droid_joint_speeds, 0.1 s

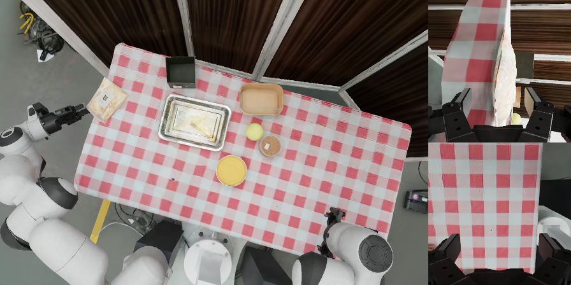R joints 1 -41 1 -155 -1 113 46, 325 -245 292, -1 -2 -100, -100 -2 1, 85. L joints 61 70 2 -71 -71 84 8, 492 670 8, 68 -72 -14, 11 -8 99, 58. Camera 379 113 1309, 10 3 -99, 29 -96 0

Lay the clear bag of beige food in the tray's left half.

[0.00, 0.00, 0.00, 0.00, 0.00, 0.00, 0.00, 0.00, -0.03, -0.01, -0.02, -0.02, -0.02, 0.04, 0.01, 0.32]
